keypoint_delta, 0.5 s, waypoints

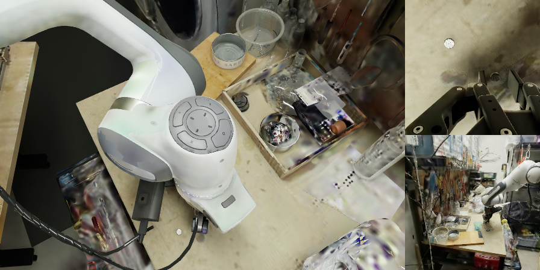R 11 660 174, 2 100 0, 13 -1 99, 33. Camera 673, 1 89 45, 100 -1 0

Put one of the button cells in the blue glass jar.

R499504499502500534494500468
